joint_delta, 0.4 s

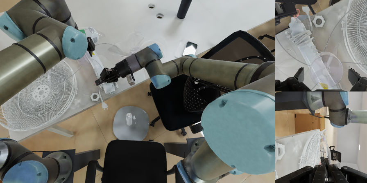R joints 108 -68 117 -141 -18 2, 373 144 185, -29 91 -30, -11 28 95, 3. L joints 58 -84 99 -106 -90 -29, 511 217 218, 0 0 -100, 5 100 0, 88. Camera 92 2 767, 35 -7 -93, -9 -100 4

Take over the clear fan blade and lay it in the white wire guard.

R500500500501500500497 L498503521473504498457
